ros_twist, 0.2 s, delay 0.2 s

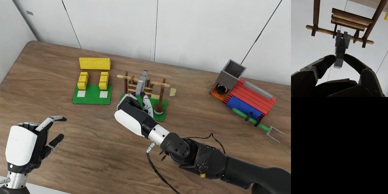R 490 53 171, 100 3 -1, -4 97 -24, 14, tips -7 138 176, -4 172 170, -12 129 110, -34 125 105, -51 127 109. L 327 247 165, 64 -48 -60, 64 -11 76, 47, tips 55 122 171, 51 190 164, 41 132 105, 62 129 97, 78 128 96. Camera 169 -42 764, 46 10 -88, 22 -98 0

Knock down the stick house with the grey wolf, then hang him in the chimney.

right_twist: {linear: {x: 0.030, y: 0.000, z: -0.001}, angular: {x: 0.00, y: 0.00, z: 0.00}}
right_gripper: {position: 0.000}
right_thumb: {thumb_x: 0.000, thumb_y: 0.000, thumb_z: 0.000}
right_index: {index_x: 0.000, index_y: 0.000, index_z: 0.000}
right_middle: {middle_x: 0.000, middle_y: 0.000, middle_z: 0.000}
right_ring: {ring_x: 0.000, ring_y: 0.000, ring_z: 0.000}
right_little: {little_x: 0.000, little_y: 0.000, little_z: 0.000}
left_twist: {linear: {x: 0.000, y: 0.000, z: 0.000}, angular: {x: 0.00, y: 0.00, z: 0.00}}
left_gripper: {position: 0.049}
left_thumb: {thumb_x: 0.000, thumb_y: 0.000, thumb_z: 0.000}
left_index: {index_x: 0.000, index_y: 0.000, index_z: 0.000}
left_middle: {middle_x: 0.000, middle_y: 0.000, middle_z: 0.000}
left_ring: {ring_x: 0.000, ring_y: 0.000, ring_z: 0.000}
left_little: {little_x: 0.000, little_y: 0.000, little_z: 0.000}
